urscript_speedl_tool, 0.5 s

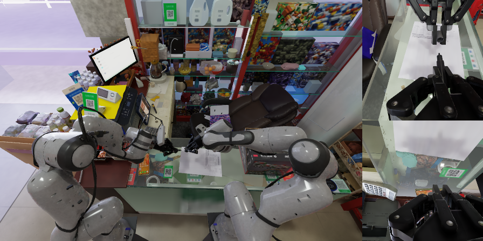R 27 924 557, -65 76 -2, 4 1 -100, 14. L -51 933 556, 79 62 2, 3 -2 -100, 14. Camera 1044, -1 75 66, 100 1 0

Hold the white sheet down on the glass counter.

speedl(in_tool([-0.004, -0.001, 0.003, 0.00, 0.00, 0.00]), a=5) # right
rq_move(255) # right
speedl(in_tool([-0.002, 0.000, 0.000, 0.00, 0.00, 0.00]), a=5) # left
rq_move(255) # left
